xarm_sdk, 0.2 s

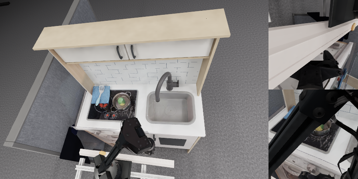R 130 -42 -48, 11 77 -63, -1 63 77, 52. Camera 6 -251 764, 47 23 -85, 13 -97 -19
arm.set_servo_cartesian([130.0, -42.3, -47.8, 129.1, 4.3, 175.4])
arm.set_gripper_position(843)

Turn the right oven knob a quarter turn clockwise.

finish()
